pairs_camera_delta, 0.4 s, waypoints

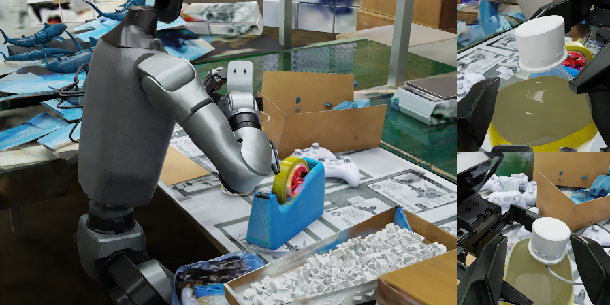R 31 -96 1361, 11 -11 99, 99 5 -10, 53. L 33 -69 1376, 80 32 -51, -60 31 -74, 71. Camera 642, 0 -92 -40

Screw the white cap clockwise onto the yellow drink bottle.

R: position x=+6 y=-5 z=-1 rotation rx=+1.0 ry=-16.0 rz=-7.3 grip=+1 | L: position x=+0 y=+2 z=+1 rotation rx=-0.1 ry=-0.2 rz=+0.7 grip=-35
